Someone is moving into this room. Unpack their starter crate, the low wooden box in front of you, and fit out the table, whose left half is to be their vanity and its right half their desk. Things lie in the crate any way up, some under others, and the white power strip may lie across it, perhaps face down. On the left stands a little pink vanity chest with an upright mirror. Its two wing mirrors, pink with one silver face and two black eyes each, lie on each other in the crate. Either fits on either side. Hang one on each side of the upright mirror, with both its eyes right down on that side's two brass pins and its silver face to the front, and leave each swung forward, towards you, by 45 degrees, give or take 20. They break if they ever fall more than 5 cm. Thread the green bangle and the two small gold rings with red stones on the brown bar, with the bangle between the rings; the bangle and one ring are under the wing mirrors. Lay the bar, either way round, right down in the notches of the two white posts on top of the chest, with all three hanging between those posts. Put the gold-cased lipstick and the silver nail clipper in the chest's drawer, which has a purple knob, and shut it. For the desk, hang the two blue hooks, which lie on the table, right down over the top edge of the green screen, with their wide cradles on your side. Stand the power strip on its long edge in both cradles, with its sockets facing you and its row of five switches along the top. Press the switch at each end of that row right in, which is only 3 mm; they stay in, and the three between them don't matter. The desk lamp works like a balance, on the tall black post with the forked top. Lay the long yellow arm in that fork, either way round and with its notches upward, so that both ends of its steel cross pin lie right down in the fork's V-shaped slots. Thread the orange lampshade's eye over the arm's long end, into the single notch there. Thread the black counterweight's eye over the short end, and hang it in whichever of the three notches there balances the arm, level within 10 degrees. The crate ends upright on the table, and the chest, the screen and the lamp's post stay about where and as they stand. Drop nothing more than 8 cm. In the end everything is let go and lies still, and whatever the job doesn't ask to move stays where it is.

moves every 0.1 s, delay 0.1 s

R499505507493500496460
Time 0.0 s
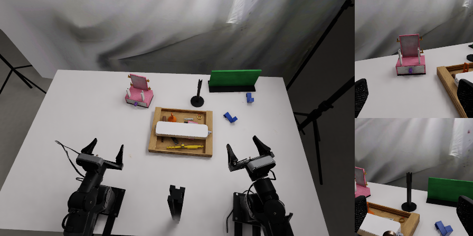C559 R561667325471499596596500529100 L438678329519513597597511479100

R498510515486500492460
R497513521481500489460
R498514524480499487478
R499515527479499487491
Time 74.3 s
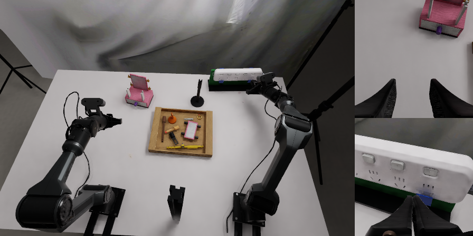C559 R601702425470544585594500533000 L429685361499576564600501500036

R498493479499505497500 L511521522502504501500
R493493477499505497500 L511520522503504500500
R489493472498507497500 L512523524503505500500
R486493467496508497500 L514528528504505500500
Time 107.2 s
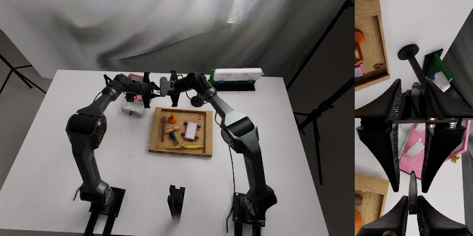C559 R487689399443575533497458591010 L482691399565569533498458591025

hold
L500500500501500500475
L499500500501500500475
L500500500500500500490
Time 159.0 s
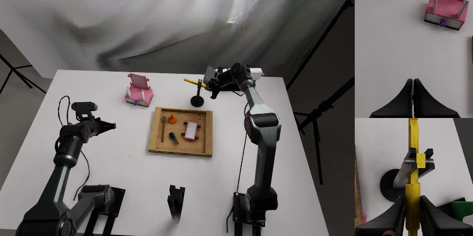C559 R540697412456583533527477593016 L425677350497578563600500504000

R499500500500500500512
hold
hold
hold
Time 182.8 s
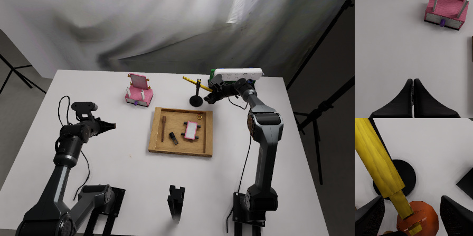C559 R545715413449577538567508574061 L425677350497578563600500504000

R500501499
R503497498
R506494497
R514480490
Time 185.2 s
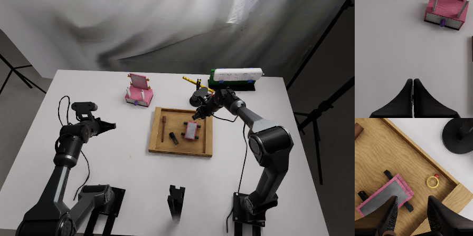C559 R529705376470592525579509560033 L425677350497578563600500504000

R479503478499504498500
R477504476499504498500
R474505472499505497500
R479503477499504498500
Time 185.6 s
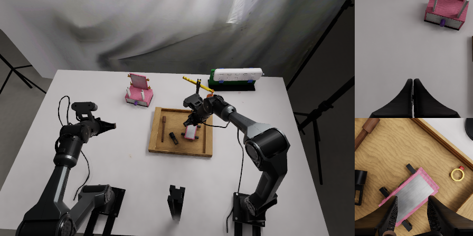C559 R521707368475594523582508557033 L425677350497578563600500504000

R480504477500504498500
R479506475500504498500
R477508473499505497500
R480506478500504498500
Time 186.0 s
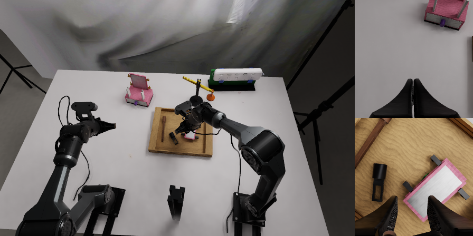C559 R513709359479595522584506554033 L425677350497578563600500504000

R484509482500504498500
R488513485499504497500
R490515486499504497500
R491514488499504497500
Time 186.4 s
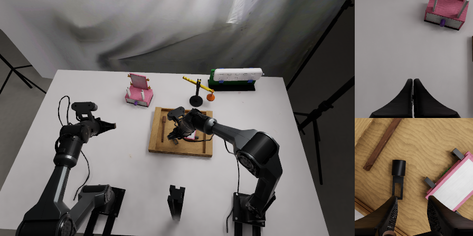C559 R506711354482596522586504550033 L425677350497578563600500504000

R493511490500503498500
R495510492
R496508494500502498500
R496508495
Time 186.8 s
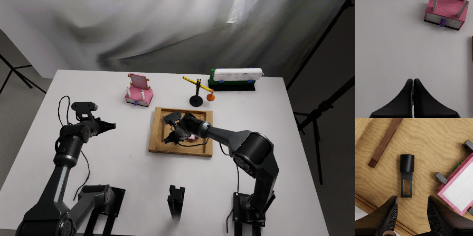C559 R504714351485596522588502548033 L425677350497578563600500504000

R496508494
R495507495500502499500
R496504496
R498503498
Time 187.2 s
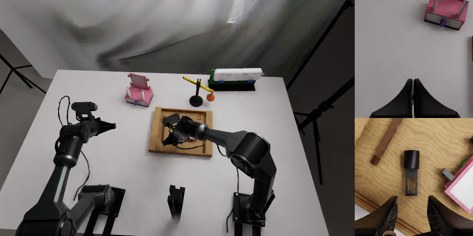C559 R502716349487597522589501546033 L425677350497578563600500504000

hold
hold
hold
R498511504
R497518506501499500500
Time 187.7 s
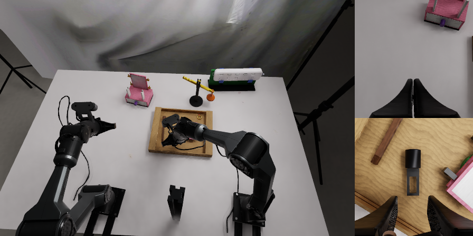C559 R502717348488597522589501545033 L425677350497578563600500504000

R497521507
R497519507
R499515506501500501500
R500513505
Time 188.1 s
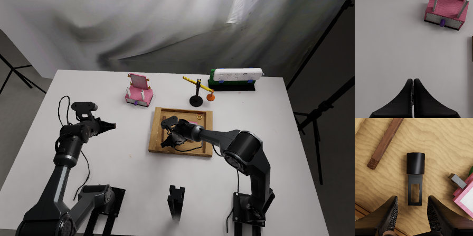C559 R501723350487597522588501547033 L425677350497578563600500504000

R501511504
R502511504
R502511504
R502511504
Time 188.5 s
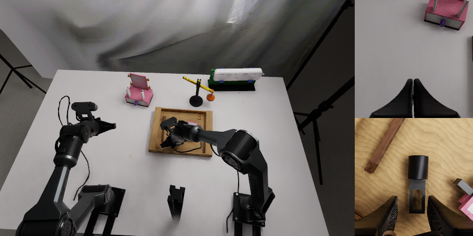C559 R500726351487596523588501547033 L425677350497578563600500504000

R503510504
R503507504
R503504503
R503502503
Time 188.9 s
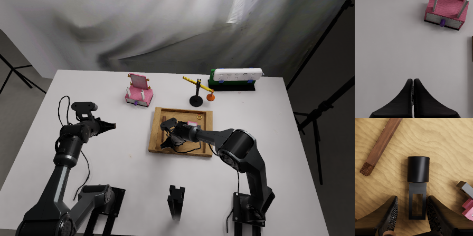C559 R500728351487597523588501547033 L425677350497578563600500504000

R503502503
R503502503
R503502502
R503501502
R502501501
hold
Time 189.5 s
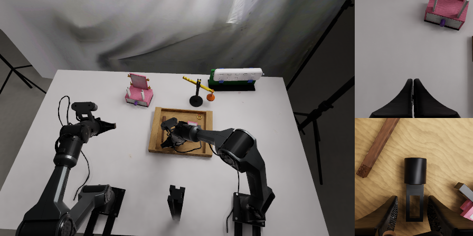C559 R500729352487596523588501547033 L425677350497578563600500504000

hold
hold
R500500499500500500468
R500500499500500500468
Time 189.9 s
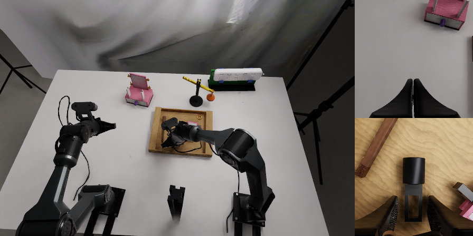C559 R500729352487596523589501546025 L425677350497578563600500504000

R500500500500500500483
R500500500500500500483
R500500500500500500483
R500485499 L506500505502505502537
R501470499 L512499509505509505537
R501460499 L515499512508512507526
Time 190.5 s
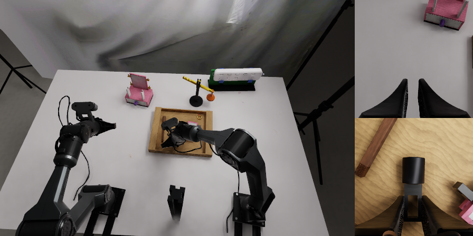C559 R501728352488597523589501546018 L426677351498577563600501503020

R501450504501503504490 L517499514509513508507
R503448508501506508490 L518499514509514509500
R506451510501508509490 L518498513509513508500
R511454514501509510490 L518499513509513508500
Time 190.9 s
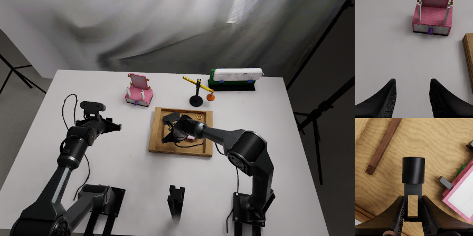C559 R503716353486596523590503543018 L431677354501571570599508490036

R514455516501510510490 L519499513509514508500
R515456517501510511490 L519499513509514508500
R517456518501510511490 L519500513509514508500
R517456518502509511490 L520500512509514509500
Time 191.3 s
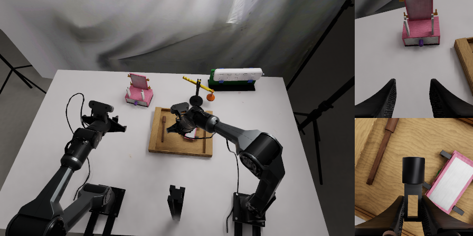C559 R508704358480594526594511531018 L437676358507564577596517477036

R517456518502509510490 L520500512508514509500
R518456518502509510490 L521500511508514508500
R519456518502509511490 L521499511509514508500
R520456517502509511490 L521500511509513508500
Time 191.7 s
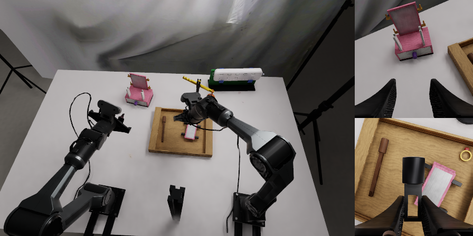C559 R515693364475592530596519520018 L443675361514557581590528466036

R511467511502506508490 L525499512510515509500
R503478504502502505490 L528499512511517510500
R498486500502500503490 L531499512512519510500
R497488499502499502490 L532498512513520510500
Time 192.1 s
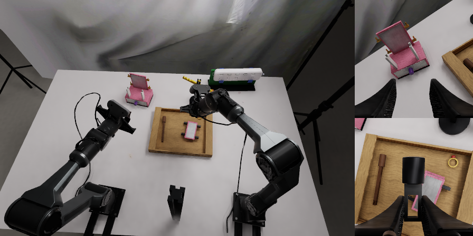C559 R520687367472590533596525513018 L450675364522549584580541455036

R496488499502499502490 L533498511514521511500
R496489499501499502490 L533498510514521511500
R497490499 L533498509513521511500
R498493499 L532498509513521511500
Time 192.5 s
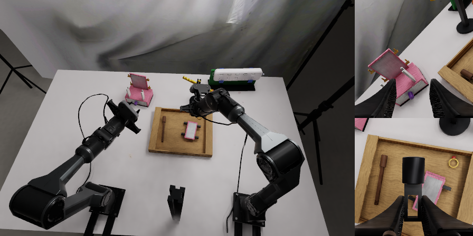C559 R520685367471590534596526513018 L460674368536540585563556447036

R498496500 L532498508513521510500
L531496508514521510500
L530494509515521509500
L530494509515520509500
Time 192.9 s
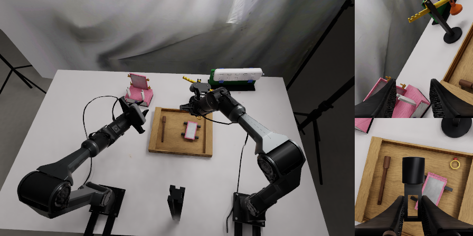C559 R519683367470589534595527514018 L470675370551534579542570443036

L529494508514520509500
L529495508514520509500
L528496507515520509500
L528497506515521509500
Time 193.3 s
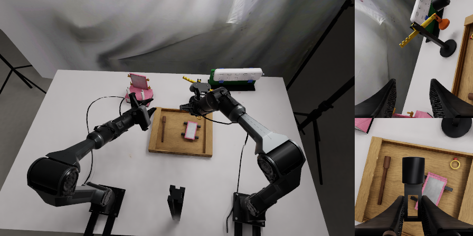C559 R519683367470589534595527514018 L479674372565528570522582447036

L527497506515521508500
L526498506514521508500
L526499505514520508500
L526500504515520508500
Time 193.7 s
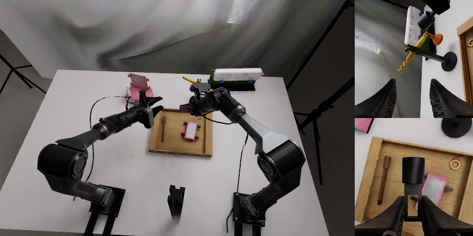C559 R519683367470589534595527514018 L488674374578525558503591458036

L525501503515520508500
L525501503515521507500
L525502502514521507500
L526503501514521507500
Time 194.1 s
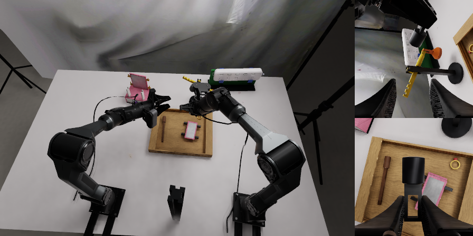C559 R519683367470589534595527514018 L496675375587524543487596474036

L524504501514519507500
L522504501513517506500
L519503500510515505500
L516502499508512503500
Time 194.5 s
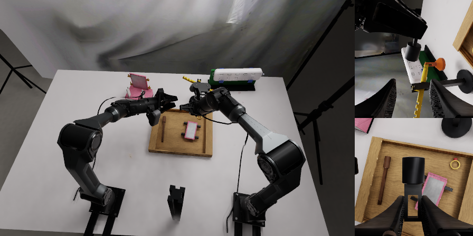C559 R519683367470589534595527514018 L502676376593525528476597492036

L514502499506510502500
L513502498505509502500
L512502499505508502500
L512502499505508502500
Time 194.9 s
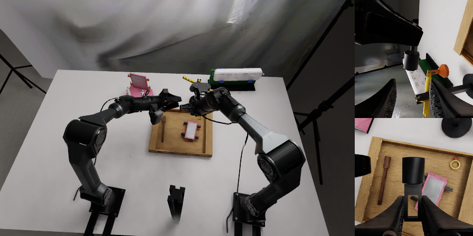C559 R519683367470589534595527514018 L506677376594526520473596502036

L511502499505507502500
L508501499503505501500
L506500498502503500500
L504500498
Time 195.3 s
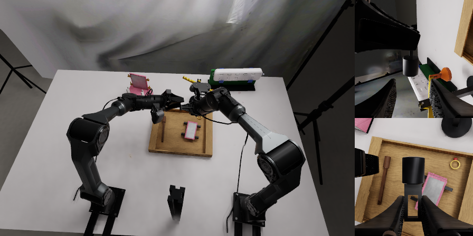C559 R519683367470589534595527514018 L508678376595527516471595508036

L503500499
L503500499
L503499499
L503499499
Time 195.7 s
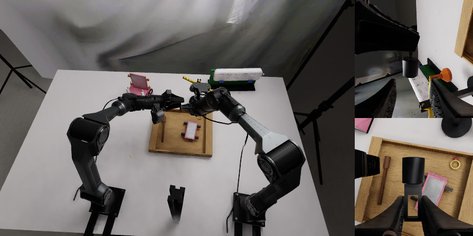C559 R519683367470589534595527514018 L509678376595527516471595509036

L502499500
hold
hold
hold
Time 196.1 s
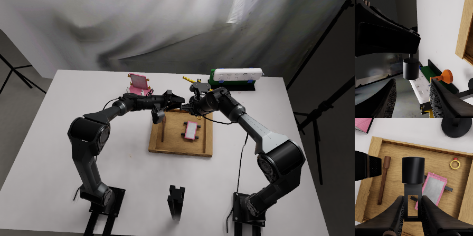C559 R519683367470589534595527514018 L509678375595527515471595509036

hold
L510501502
L517503503499500501500
L521505504
L518506505498498502500
L513505506498497502500
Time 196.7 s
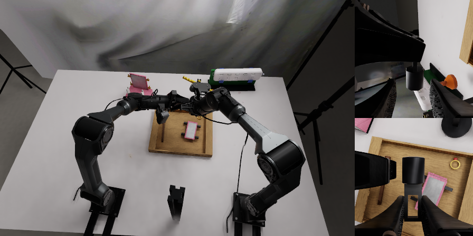C559 R519683367470589534595527514018 L515679375595527513472595510036

L509505506498497501500
L507504506
L507504506
L507504506
